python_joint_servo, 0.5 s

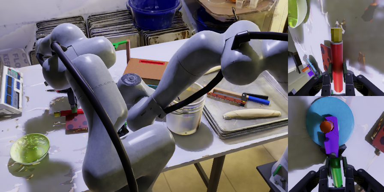R joints 63 43 -7 -103 5 165 -67, 408 295 19, 21 24 -95, 82 48 30, 32. L joints 18 54 -15 -72 20 88 -81, 568 430 53, -59 9 -80, 79 -13 -60, 26. Camera -482 407 966, 74 -22 -64, -29 -96 -1
right.servo_j([1.100, 0.758, -0.122, -1.806, 0.090, 2.884, -1.163])
right.gripper.move(0.032)
left.servo_j([0.318, 0.944, -0.261, -1.252, 0.347, 1.532, -1.410])
left.gripper.move(0.026)

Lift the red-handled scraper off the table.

right.servo_j([1.124, 0.582, -0.144, -1.929, 0.075, 2.824, -1.154])
right.gripper.move(0.034)
left.gripper.move(0.000)
